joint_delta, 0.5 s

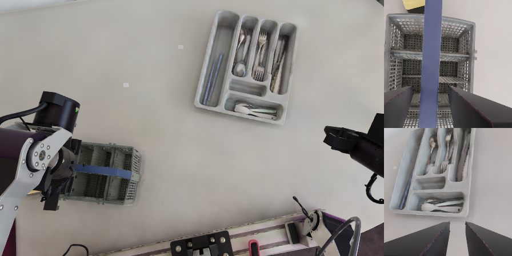R joints -30 50 48 -54 -26 1, 227 -341 219, 64 10 -76, -27 -90 -35, 16. L joints -18 88 83 -86 -14 -93, 258 250 220, 9 25 -97, 96 -29 1, 36. Camera 147 -1 762, 26 -5 -96, -19 -98 0

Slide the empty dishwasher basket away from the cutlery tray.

R500500500500500500501 L494506537467501493504
